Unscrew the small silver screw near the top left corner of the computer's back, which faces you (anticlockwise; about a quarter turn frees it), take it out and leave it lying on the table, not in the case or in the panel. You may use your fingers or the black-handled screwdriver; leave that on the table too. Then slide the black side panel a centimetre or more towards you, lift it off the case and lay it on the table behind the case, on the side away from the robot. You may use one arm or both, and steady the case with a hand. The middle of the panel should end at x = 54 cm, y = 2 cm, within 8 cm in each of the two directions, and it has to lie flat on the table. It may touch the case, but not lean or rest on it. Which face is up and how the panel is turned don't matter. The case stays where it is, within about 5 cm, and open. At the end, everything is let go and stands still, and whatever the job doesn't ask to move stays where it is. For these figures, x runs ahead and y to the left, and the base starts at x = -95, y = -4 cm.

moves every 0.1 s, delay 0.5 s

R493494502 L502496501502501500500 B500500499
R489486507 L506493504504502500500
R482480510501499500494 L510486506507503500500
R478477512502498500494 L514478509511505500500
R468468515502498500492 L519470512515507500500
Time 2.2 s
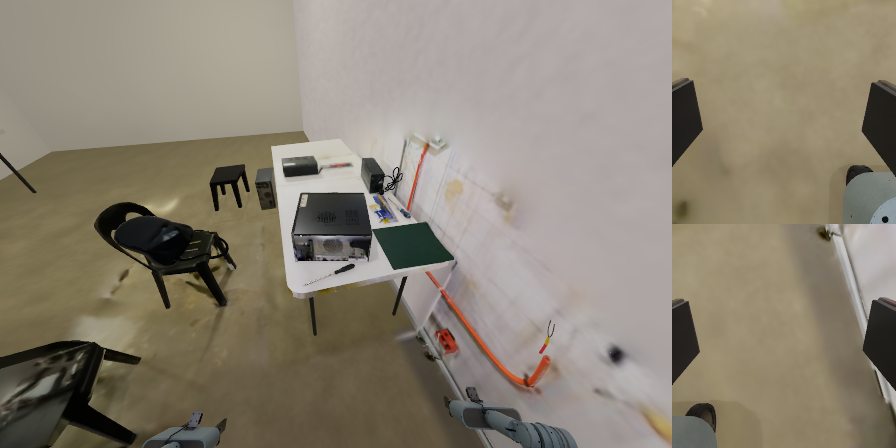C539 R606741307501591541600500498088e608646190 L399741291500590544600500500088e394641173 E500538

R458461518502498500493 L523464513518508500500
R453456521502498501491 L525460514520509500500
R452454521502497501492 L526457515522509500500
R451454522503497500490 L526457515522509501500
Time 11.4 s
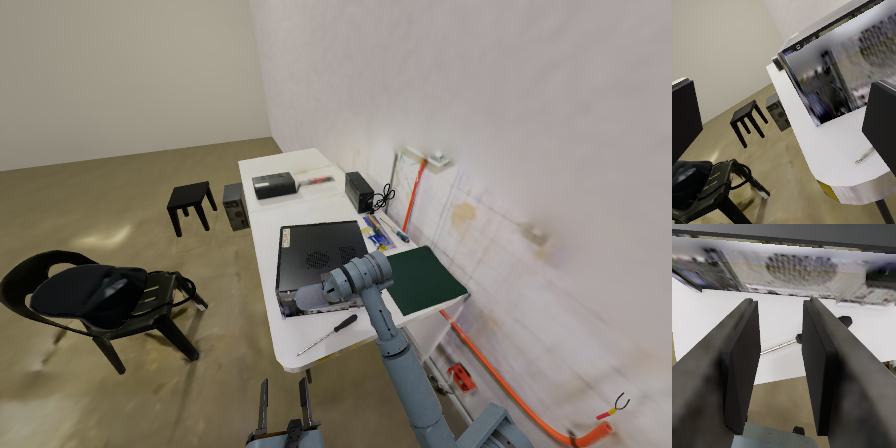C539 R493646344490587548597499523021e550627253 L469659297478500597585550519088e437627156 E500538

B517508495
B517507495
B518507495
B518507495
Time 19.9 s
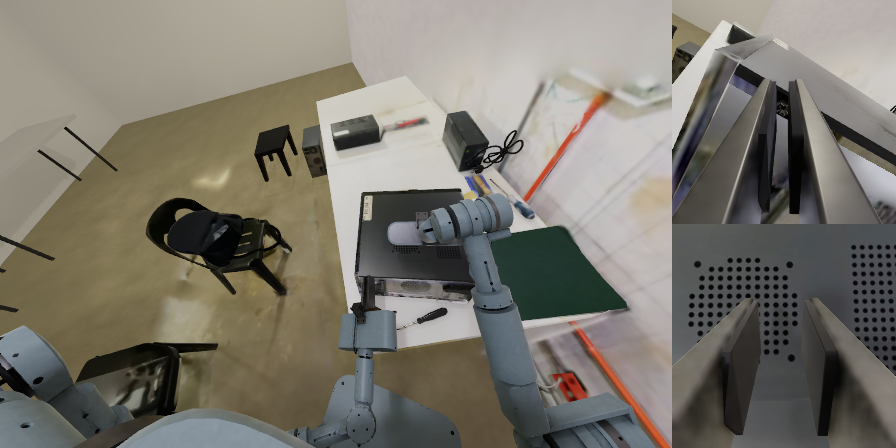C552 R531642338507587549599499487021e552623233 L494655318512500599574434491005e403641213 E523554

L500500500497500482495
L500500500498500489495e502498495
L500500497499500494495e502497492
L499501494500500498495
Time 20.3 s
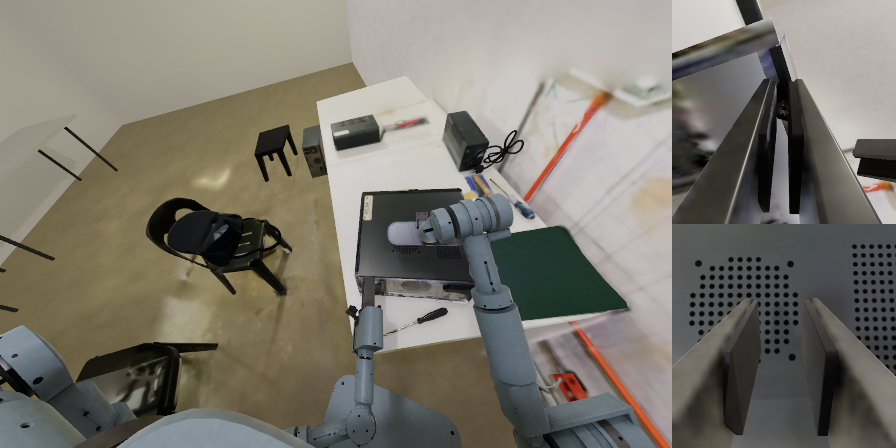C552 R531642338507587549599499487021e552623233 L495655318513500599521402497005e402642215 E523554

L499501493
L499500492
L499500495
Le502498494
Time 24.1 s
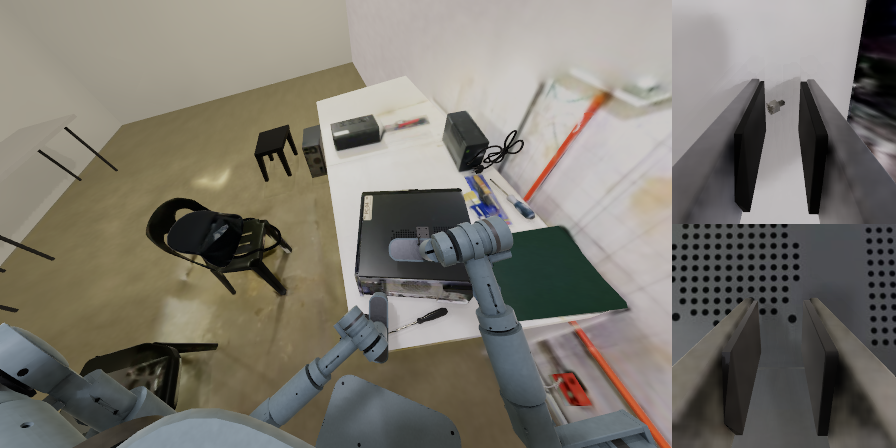C552 R531648332506587549599500487021e557628228 L500695305506589546512454588017e423642224 E523554

hold
R499504499 L500496497502500500500
R499508499 L499492494504500500500
R499511499 L500483488510500499500e478506506
R500513499500499500500 L500474484515500498500e473507505
R500511495 L510470485521502498506
R499507493 L519468486525501497506
R498504492 L523468488526500497500
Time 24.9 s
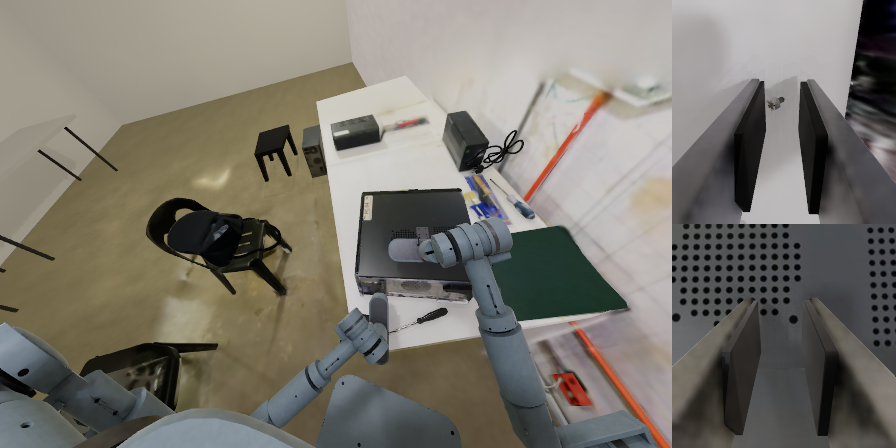C552 R530649332506587549599500487021e557629227 L500693303506587549512451586017e421642224 E523554

R499502491 L526469490527501497500e508494480
R499501491 L527468492527501497505e512492478
R499501491e506503497 L525470490526500497500
R499501491e506503497 L526472494524501497500
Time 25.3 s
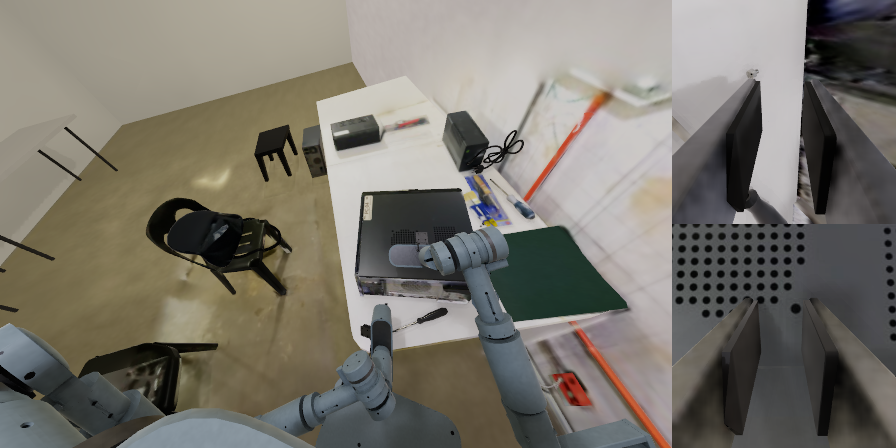C552 R530653331506586550599500488021e558631225 L503681299508571570509429570022e415643222 E523554

R499501491 L525472499522501498500e522493494
R499500490 L521476505517500498500e522491488
R499499491 L515483507511500499500
R499499492 L511487507507500499500
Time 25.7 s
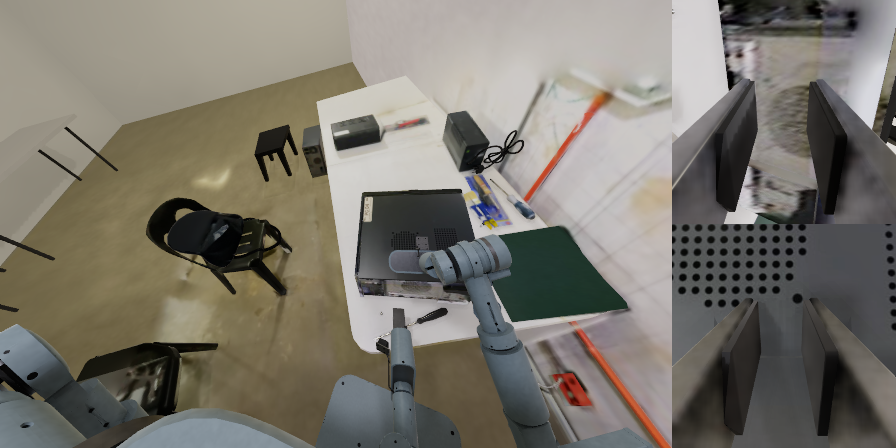C552 R529653328506586550599500488021e558632222 L515666295511531594503405531027e419640216 E523554

R499500493 L507493505504500499500
R499501496 L503497503e504496493
Le502496490
hold
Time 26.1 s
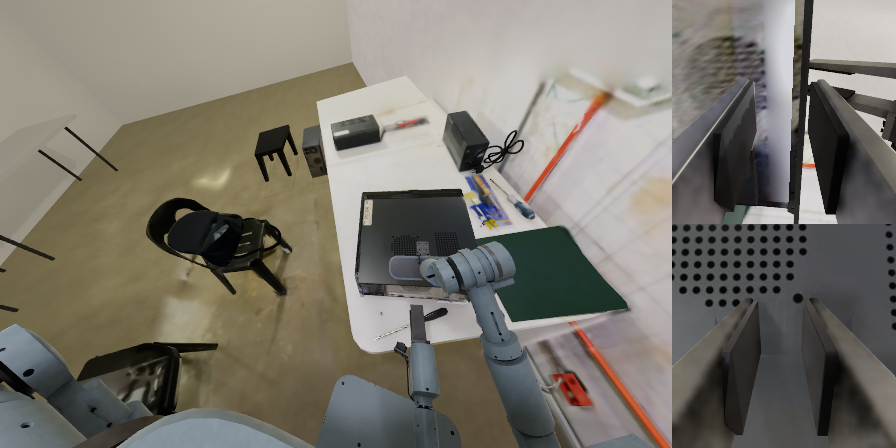C552 R529653324506586550599501488021e559633221 L524655296513505599501400504027e427639216 E523554

hold
hold
hold
hold
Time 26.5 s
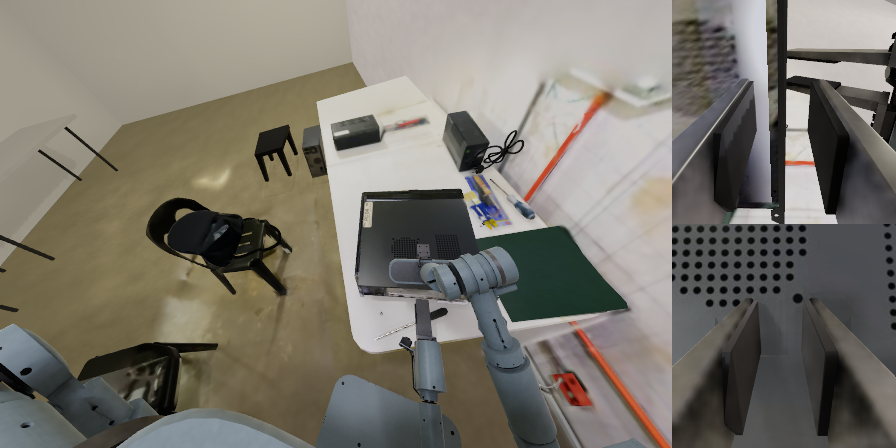C552 R529652323506586551599501488021e559634220 L526653297513501599500400501027e430638216 E523554

R500495500 L500500501
R500489501 L501500502
R501475503 L501500505
R503462504 L501500508
R524463495 L501500511e503499499
R545469484 L501499513e503499500
R557477479 L501500512
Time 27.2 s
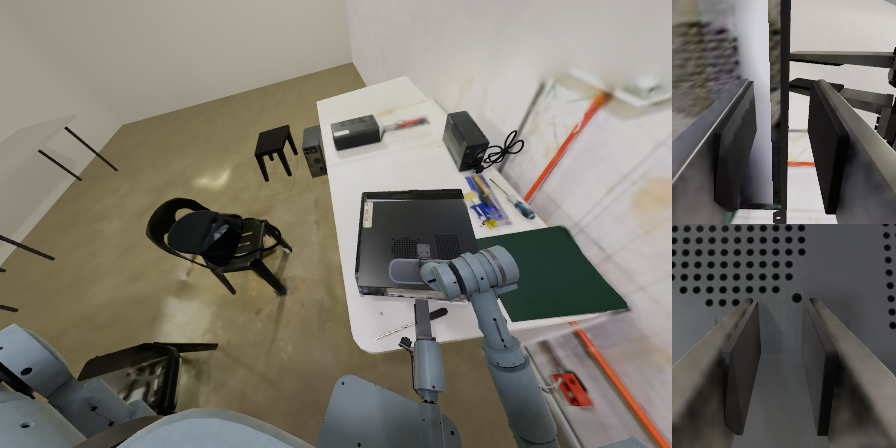C552 R529651322506587549599500487021e559633221 L526653298513501599500400501027e430638216 E523554

R561481476 L502500512
R563483475 L502499513501500500494
R562484476 L502499513501500500494
R555486478e521503495 L502500512
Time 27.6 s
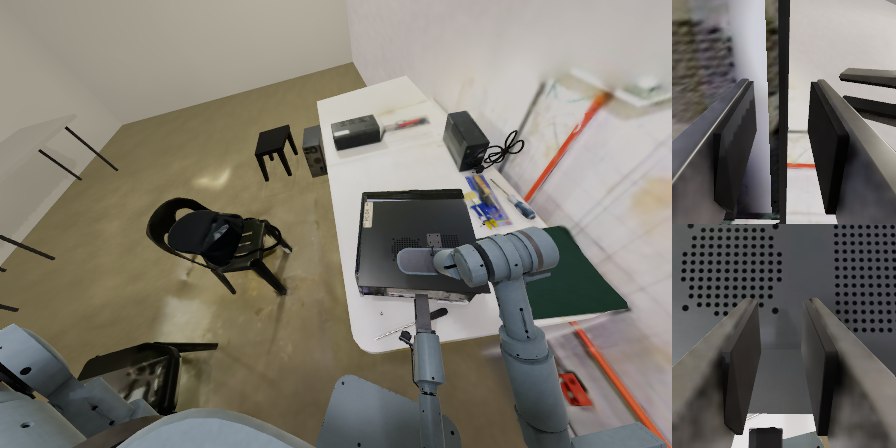C552 R539637318506587548599500488021e562631226 L526653302513501599500400501027e431638217 E523554

R550487480e516502496 L501500511
R538490484 L501500509
R530492488 L501500507
R520495492 L501500505
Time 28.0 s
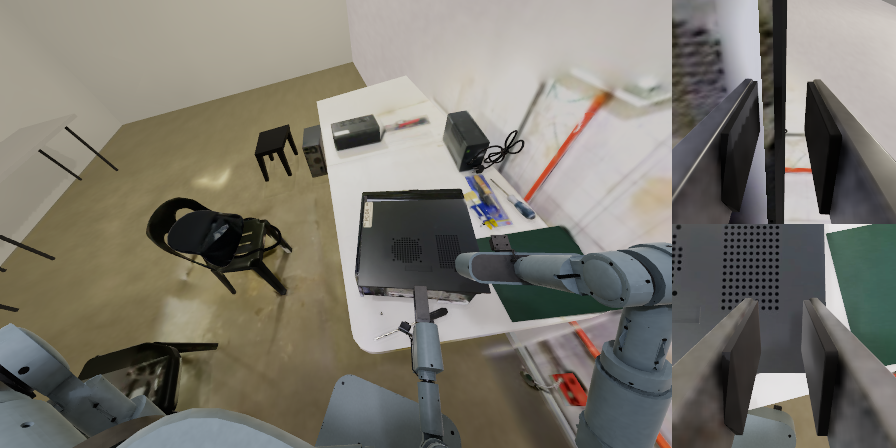C552 R565628308505587549599501488021e575633225 L527653308513500599500400500022e431638219 E523554

R513497495 L501500504
R507499498e496500500 L500500502500500500477
R502500500e493501500 L500500501500500500477
L500500500500500500495
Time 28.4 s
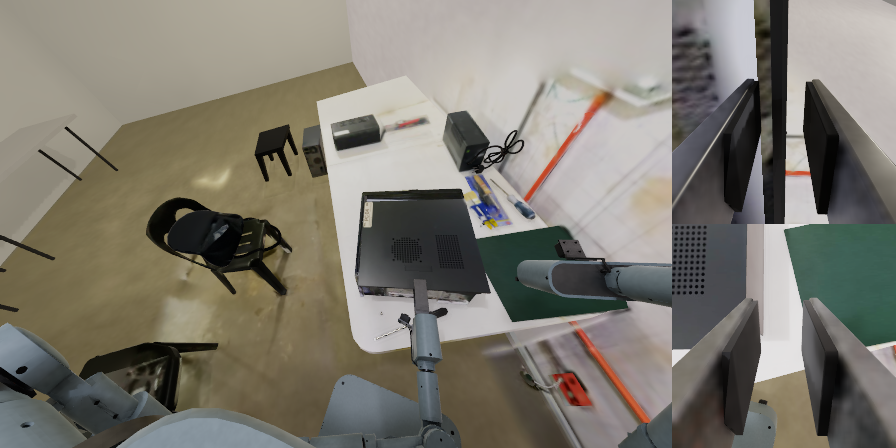C552 R582624300505587549599501488021e582633224 L528653311513500599500400500022e432639222 E523554

L500500500500500500495
L500500500500500500495
hold
hold
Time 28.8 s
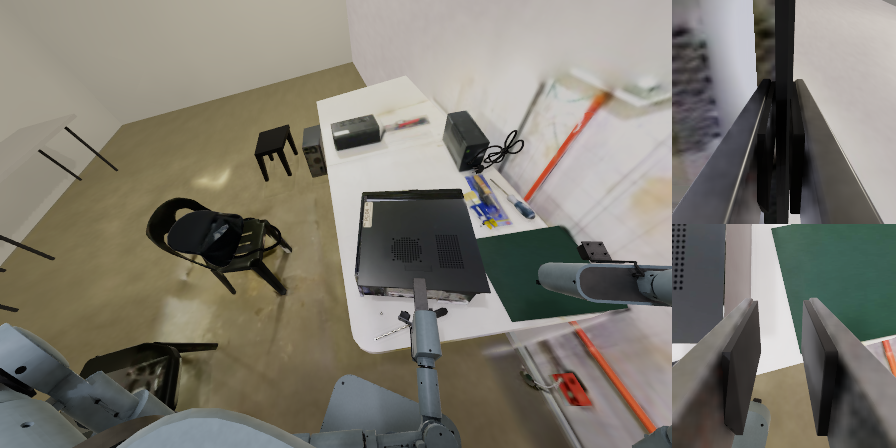C552 R586623299506587549599500487021e584633224 L528653312513500599500400500006e432639222 E523554

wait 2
L500496500
L500493500
L500486499501500500495
L500480498
L500473499502500500495
L500467500
L497464505502502499494
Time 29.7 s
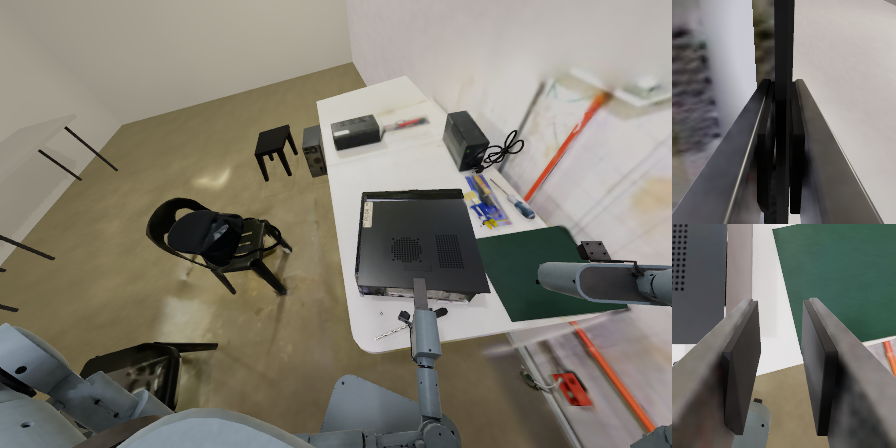C552 R586623299506587549599500488021e584633224 L528652312513500599500400500006e432639222 E523554

L494464510502504499494
L484478522501509499494
L476491533501514499494
L471498539501515500494
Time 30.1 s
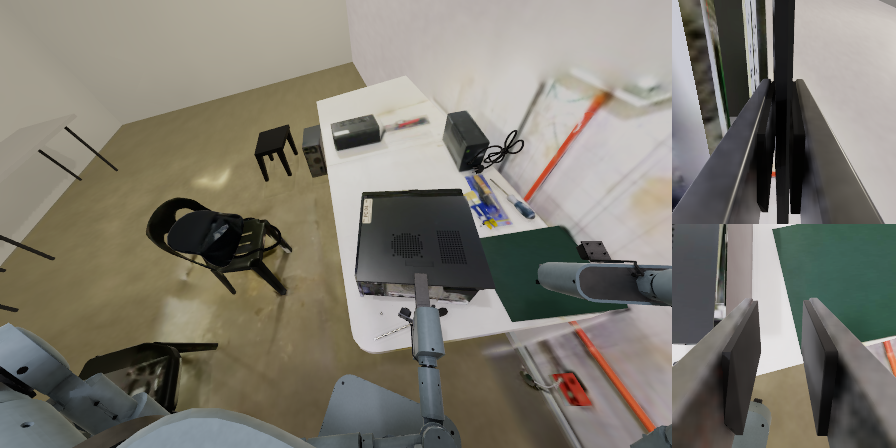C552 R586623299506587549599500488021e584633224 L528641312513498599501400498006e430639221 E523554

L471499539500515500494e443509519
L470498539501515501494e444504522
L469500540501515500494
L470499541501516500494
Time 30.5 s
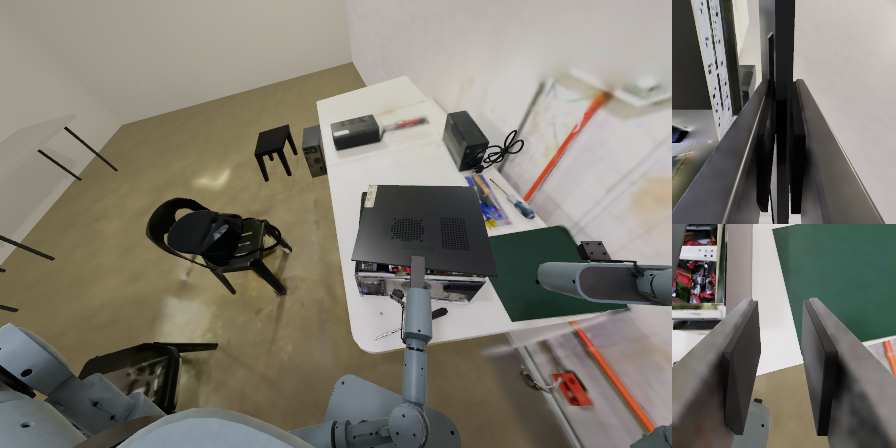C552 R586623299506587549599500488021e584633224 L524631319524496597498400497006e421641222 E523554

L470498541501516501494
L471498541501515501494
L471499541501515501494
L471498541501516501494
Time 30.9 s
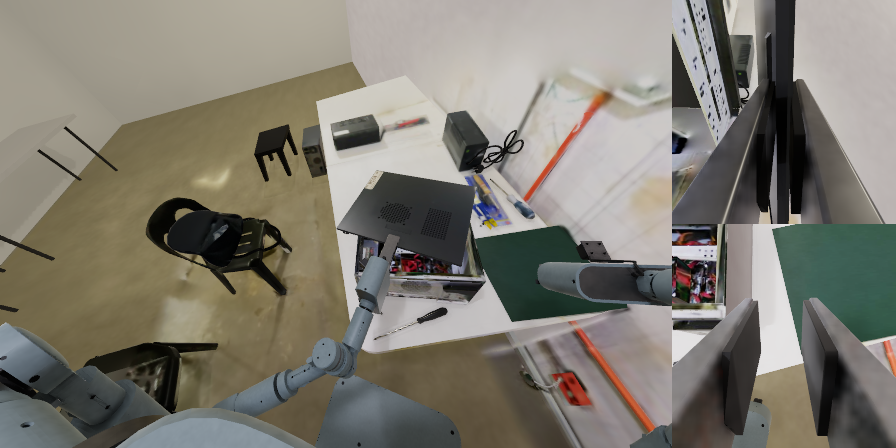C552 R586623299506587549599500488021e584633224 L513630336547496588497400497006e395645234 E523554

L471499541502516501494
L471499541502515501494e484487512
L470499542500515501494
L470499542500515500494
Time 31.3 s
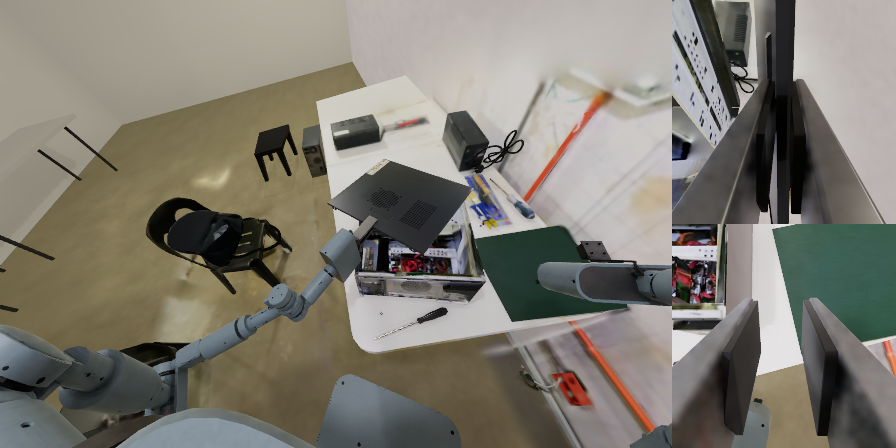C552 R586623299506587549599500488021e584633224 L500630355570496571496400498006e367638261 E523554

L470497544501514499494e521502521
L472496542500513499494
L474494540500513499494
L478496535501511500494
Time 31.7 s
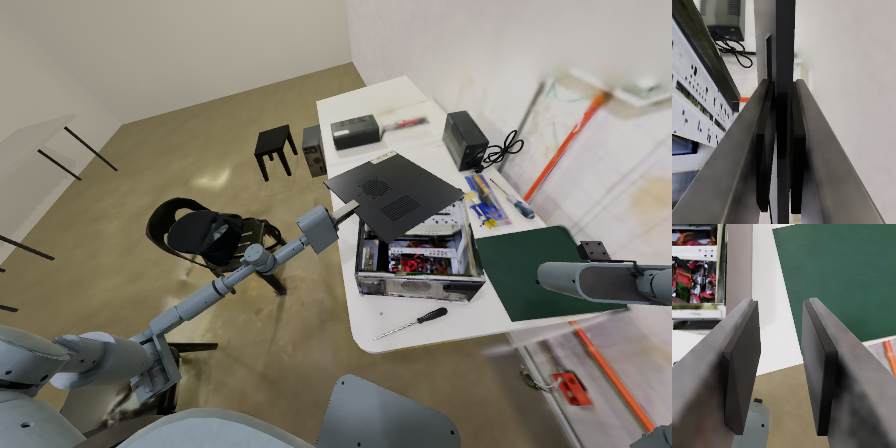C552 R586623299506587549599500488021e584633224 L488631371587496550497400498006e357630274 E523554

L481496531501510500494
L486496522500507499494
L491496516500504499494
L494498512500504500494
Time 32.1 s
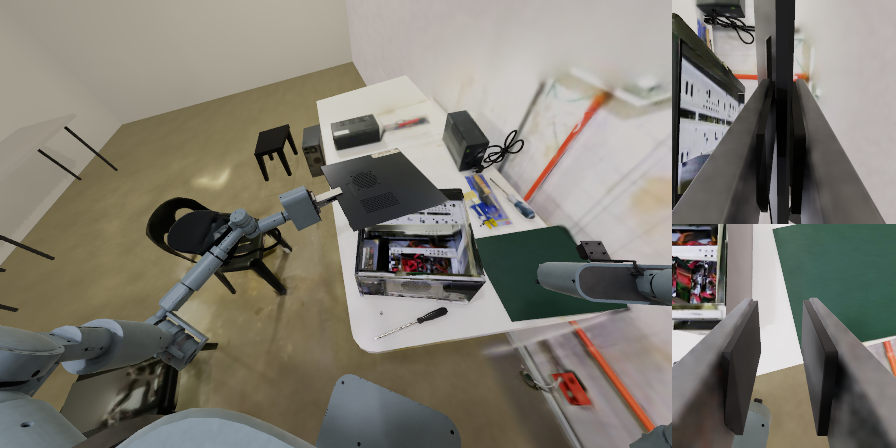C552 R586623299506587549599500488021e584633224 L476631387596496529496400500006e363627285 E523555

L494498512500504500494
L496497507
L499497503
Le504503498
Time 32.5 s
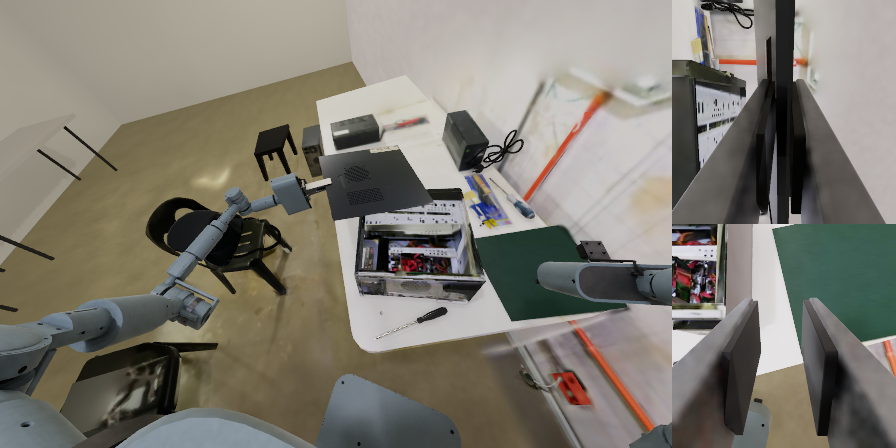C552 R586623299506587549599500488021e584633224 L470631396598496517496400500006e367620300 E523555

Le504503498
B503505497
B506509495
B508513493
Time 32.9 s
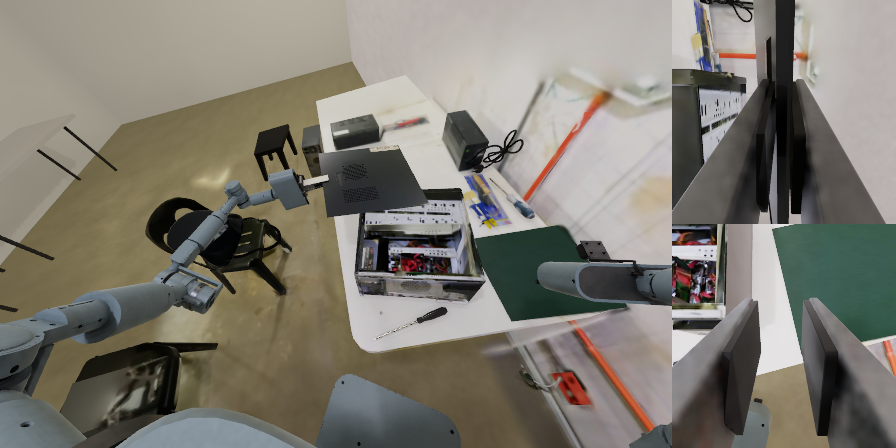C552 R586623299506587549599500488021e584633224 L469630399599496514496400500006e370617305 E523555

B510515491
B510516491
B511516491
B511516491
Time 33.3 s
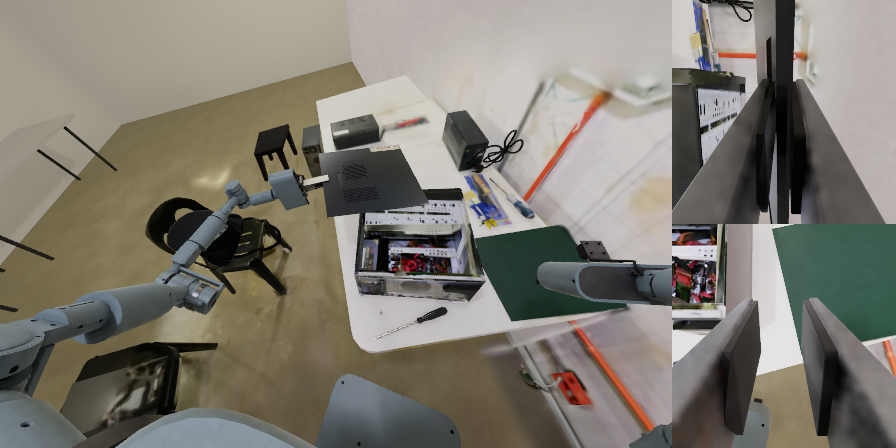C552 R586623299506587549599500488021e584633224 L469630399599495514495400500006e370618306 E523555

B511516491
B510516491
B510516490
B510516490
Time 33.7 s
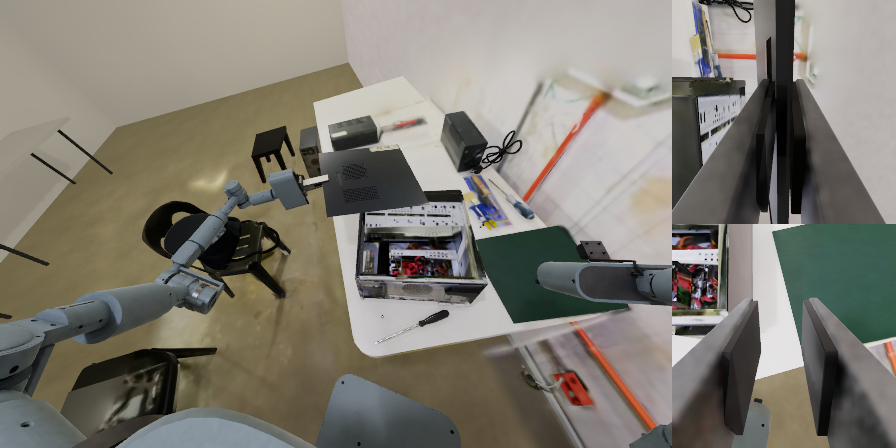C552 R586623299506587549599500488021e584633224 L468630399599495514495400500006e370618305 E523555

B510516490
B511516490
B511516491
B511516491
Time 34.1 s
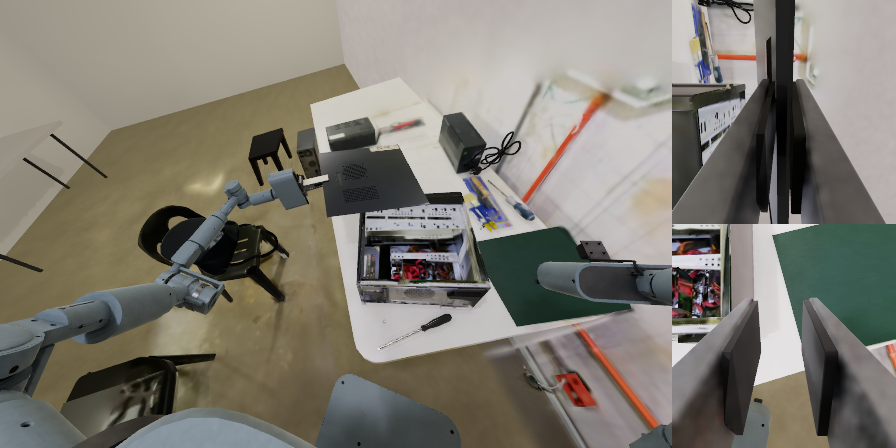C552 R586623299506587549599500488021e584633224 L468630399599495514495400500006e370618305 E523555

B510516490
B510516490
B510516490
B510516491
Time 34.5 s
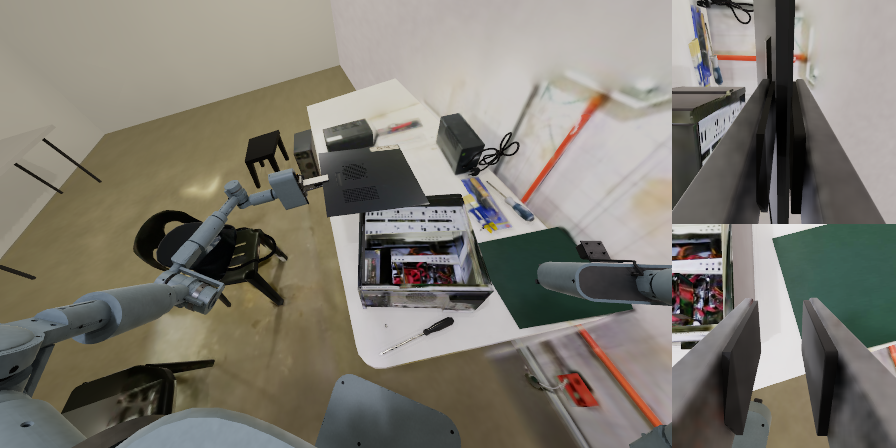C552 R586623299506587549599500488021e584633224 L468630399599495514495400500006e370618305 E523555

B511516491
B511516491
B511516490
B510516490
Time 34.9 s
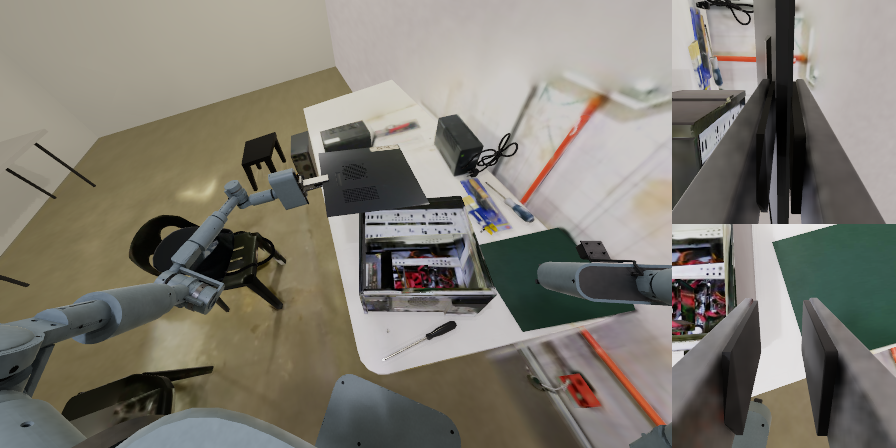C552 R586623299506587549599500488021e584633224 L468630399599495514495400500006e370618305 E523555

B510516490
B510516490
B510516491
B511516491
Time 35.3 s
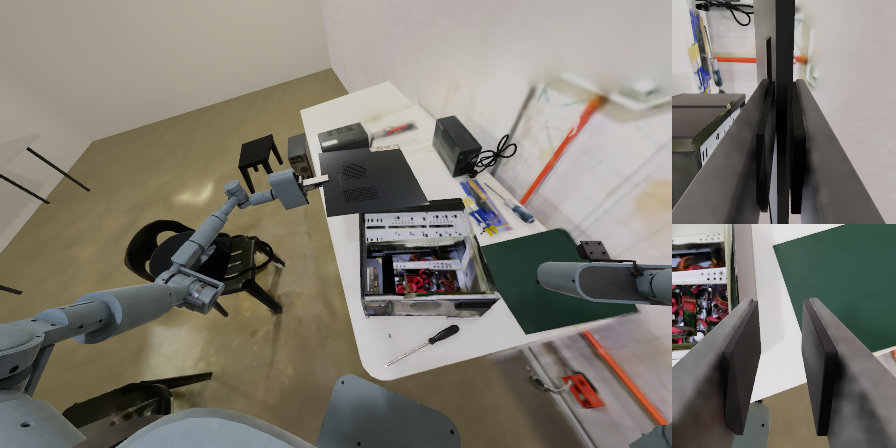C552 R586623299506587549599500488021e584633224 L468630399599495514495400500006e370618305 E523555

B511516491
B511516490
B510517490
B510517490
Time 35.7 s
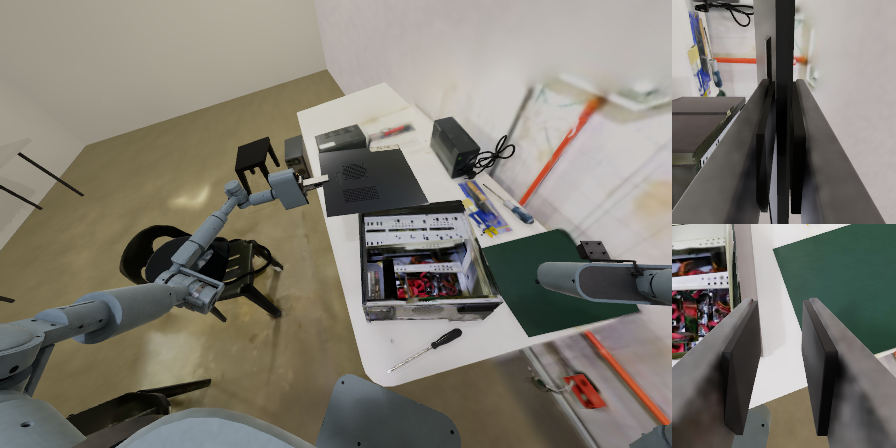C552 R586623299506587549599500488021e584633224 L468630399599495514495400500006e370618305 E523555

B510517491
B510516491
B510516491
B510516490
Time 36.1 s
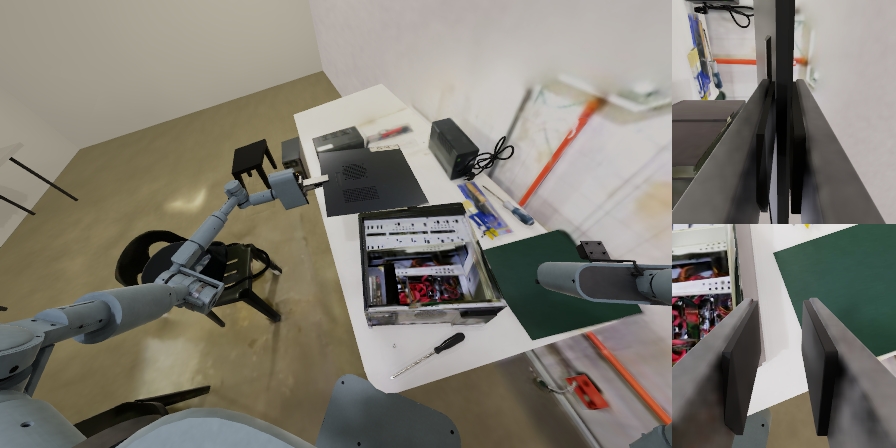C552 R586623299506587549599500488021e584633224 L468630399599495514495400500006e370618305 E523555

B510516490
B511516490
B511516490
B511516491
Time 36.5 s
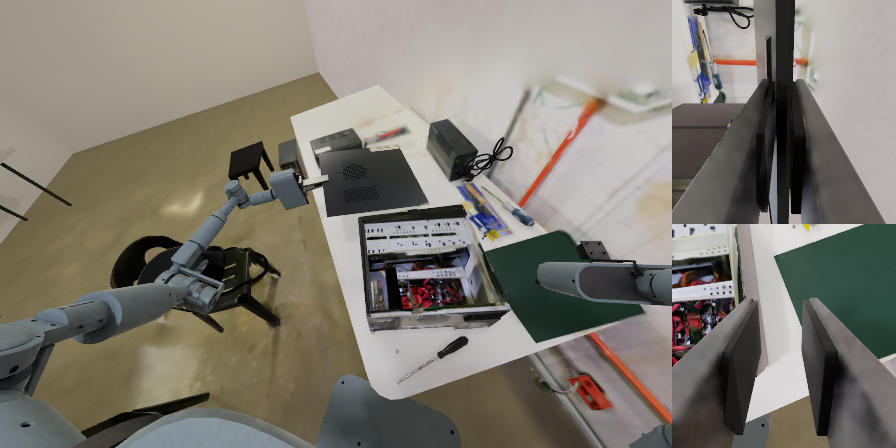C552 R586623299506587549599500488021e584633224 L468630399599495514495400500006e370618305 E523555

B510516491
B510516490
B510516491
B510516491
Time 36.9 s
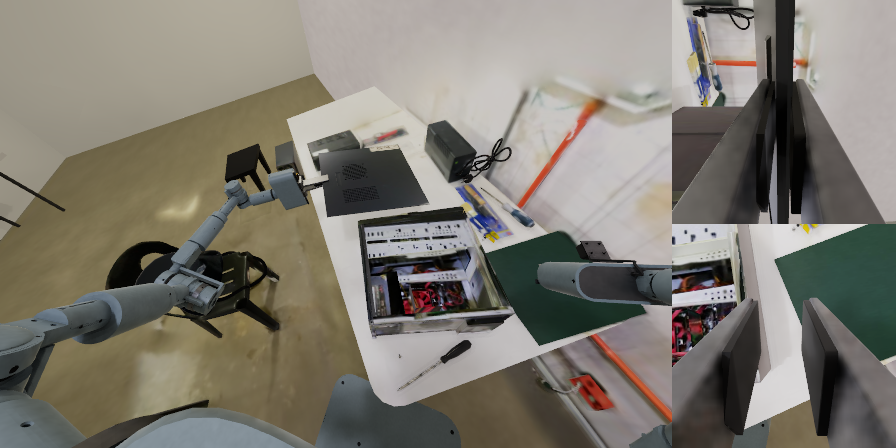C552 R586623299506587549599500488021e584633224 L468630399599495514495400500006e370618305 E523555

B510516490
B510517490
B511517490
B511517490
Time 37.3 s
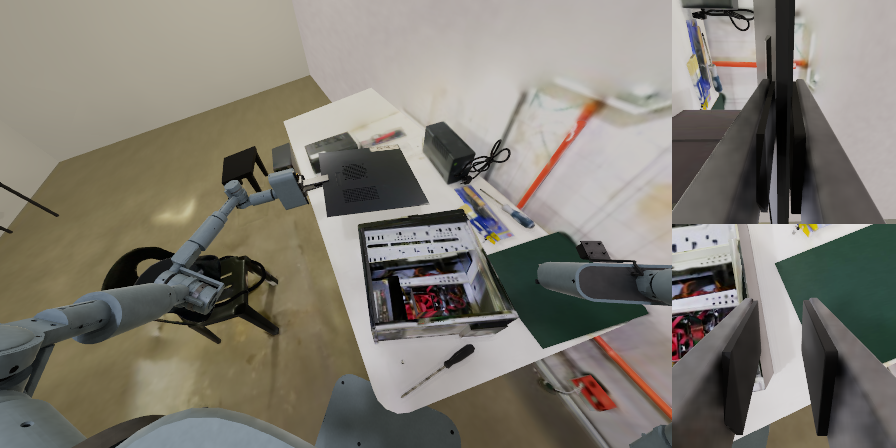C552 R586623299506587549599500488021e584633224 L468630399599495514495400500006e370618305 E523555

B511516491
B510516491
B510516491
B510516491
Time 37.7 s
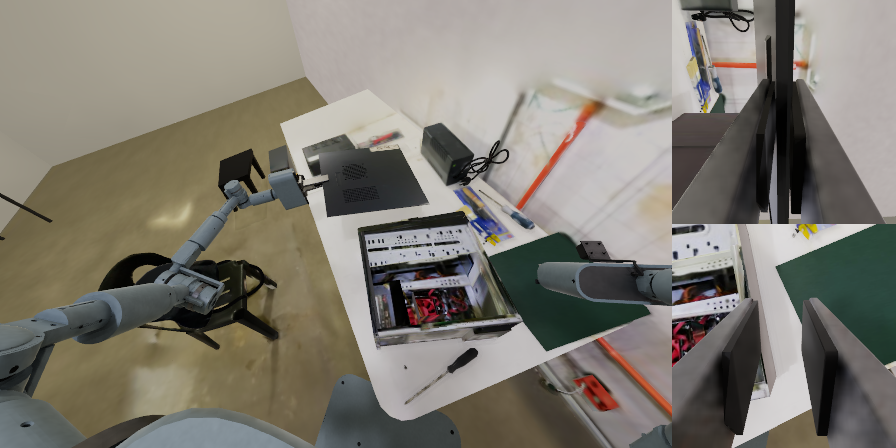C552 R586623299506587549599500488021e584633224 L468630399599495514495400500006e370618305 E523555

B510516490
B510516490
B510516490
B510516490
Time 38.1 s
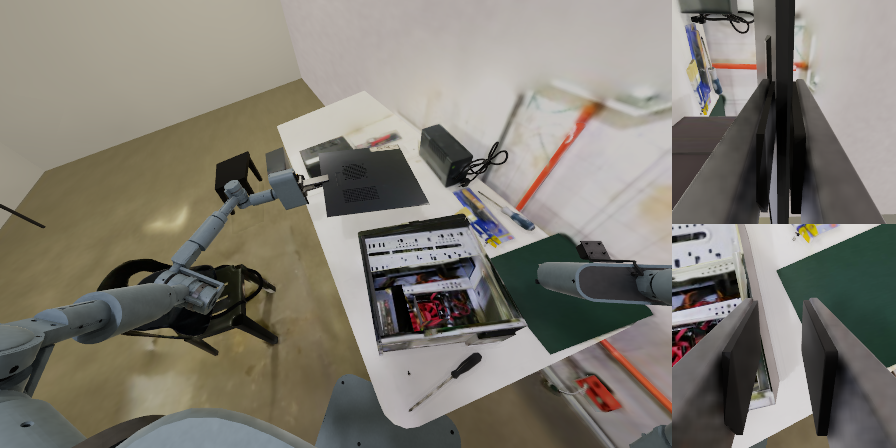C552 R586623299506587549599500488021e584633224 L468630399599495514495400500006e370618305 E523555

B508512493
B505508496
B503505498
hold
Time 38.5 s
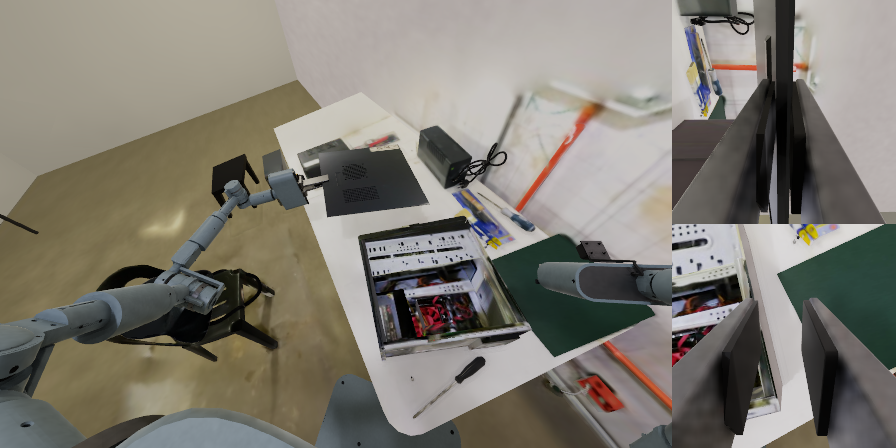C552 R586623299506587549599500488021e584633224 L468630399599495514495400500006e370618305 E523555

hold
hold
hold
L501505500500500501494
